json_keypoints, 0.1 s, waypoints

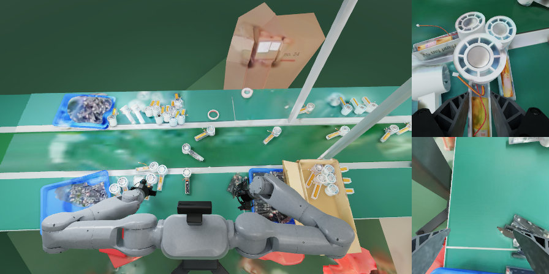R 203 -206 151, -2 38 -93, 100 5 0, 77. L 294 292 64, 56 -11 -82, -18 -98 0, 24. Camera -86 -31 1347, 49 0 -87, 0 -100 1
{"right": {"points": [205.1, -250.9, 262.0, 154.5, -208.2, 150.7, 251.6, -203.6, 150.8]}, "left": {"points": [227.0, 304.5, 162.6, 290.4, 270.2, 64.2, 298.3, 313.0, 64.0]}}

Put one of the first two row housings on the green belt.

{"right": {"points": [204.9, -251.0, 262.1, 154.0, -208.2, 150.7, 252.3, -203.6, 151.0]}, "left": {"points": [227.9, 305.5, 163.2, 293.5, 283.3, 64.7, 297.2, 303.0, 64.7]}}
